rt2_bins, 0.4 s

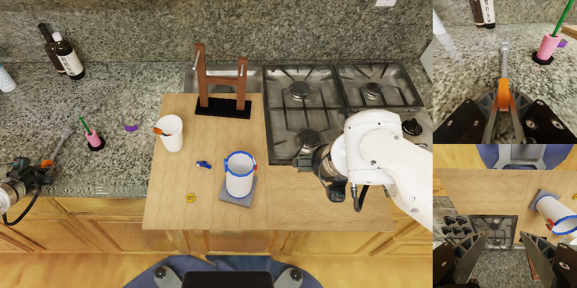R 377 -212 244, 43 0 -91, -1 100 -1, 59. L 494 592 7, 79 -10 -60, -12 -99 0, 12. Camera -3 -2 877, 57 4 -82, 3 -100 -3

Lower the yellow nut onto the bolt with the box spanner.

0 128 128 128 128 128 128 76 131 123 169 135 127 122 255
